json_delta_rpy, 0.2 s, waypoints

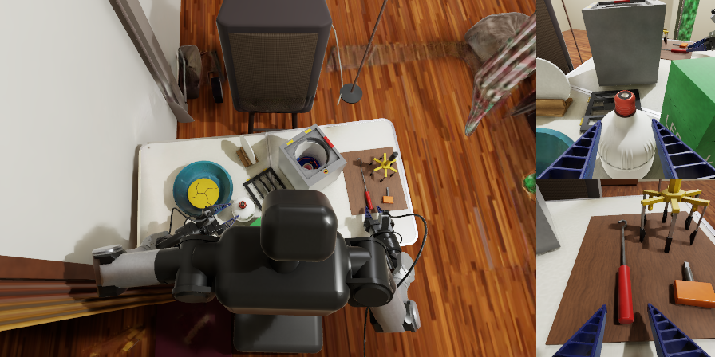R 273 -409 41, 92 12 -38, 13 -99 0, 45. L 223 181 167, 57 -80 -21, -82 -58 -3, 55. Camera -45 28 1403, 31 1 -95, 2 -100 -1

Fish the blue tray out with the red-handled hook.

{"right": {"position": {"x": 1.7, "y": 1.2, "z": -3.1}, "rotation": {"roll": 0.4, "pitch": -1.5, "yaw": 1.0}, "grip": 0.44}, "left": {"position": {"x": 0.0, "y": 0.1, "z": 0.2}, "rotation": {"roll": 0.0, "pitch": 0.1, "yaw": 0.0}}}
